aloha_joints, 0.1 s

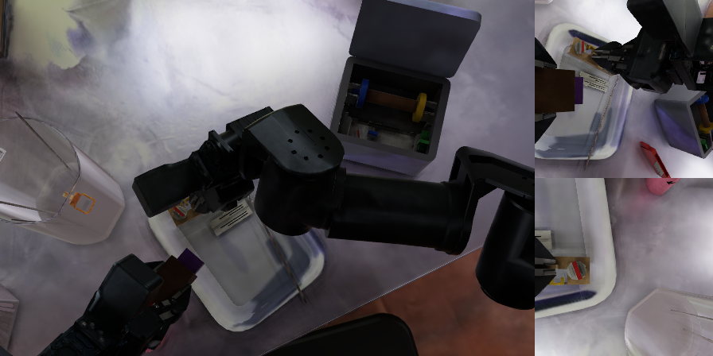R joints -38 -12 68 -90 21 49 69, 378 76 69, -10 37 -92, 97 23 -1, 4. L joints 18 57 -9 -152 45 65 -5, 267 140 168, 35 -53 -77, -82 -57 1, 37. Camera 206 25 1006, 19 -5 -98, -26 -97 0
[0.317, 0.996, -0.152, -2.651, 0.793, 1.133, -0.090, 0.35, -0.663, -0.202, 1.180, -1.571, 0.375, 0.850, 1.202, 0.04]

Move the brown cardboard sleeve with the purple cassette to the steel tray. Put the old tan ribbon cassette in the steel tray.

[0.122, 0.996, -0.337, -2.641, 0.743, 1.161, -0.166, 0.00, -0.661, -0.195, 1.197, -1.515, 0.357, 0.809, 1.163, 0.00]
